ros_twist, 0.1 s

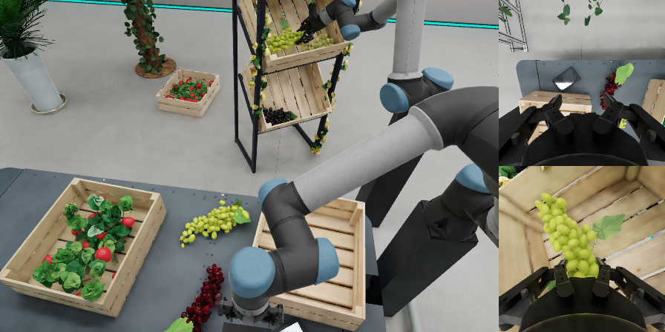R 534 -659 416, 69 -15 -71, 11 -94 31, 55. L 577 652 344, 0 0 -100, 100 2 0, 85. Camera 549 861 1123, 10 -66 -74, -99 -15 0

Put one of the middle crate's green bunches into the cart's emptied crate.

right_twist: {linear: {x: -0.036, y: 0.021, z: 0.041}, angular: {x: 0.00, y: 0.00, z: 0.00}}
right_gripper: {position: 0.015}
left_twist: {linear: {x: 0.000, y: 0.000, z: 0.000}, angular: {x: 0.00, y: 0.00, z: 0.00}}
left_gripper: {position: 0.085}
